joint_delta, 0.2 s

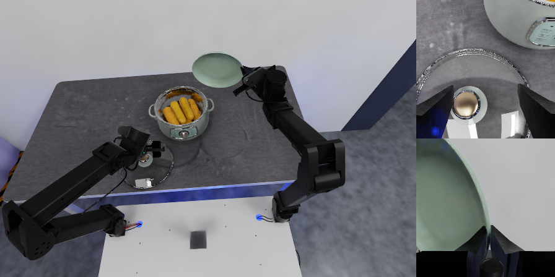R joints 6 84 59 24 -17 -17, 463 -205 320, 92 40 -1, 38 -88 28, 4. L joints -37 63 47 -39 -20 -24, 263 186 142, 65 -4 -76, -9 -100 -2, 66. Camera -199 -40 860, 55 -2 -83, -7 -100 -3

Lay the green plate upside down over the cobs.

R505500498495507369496 L537438452507560573507
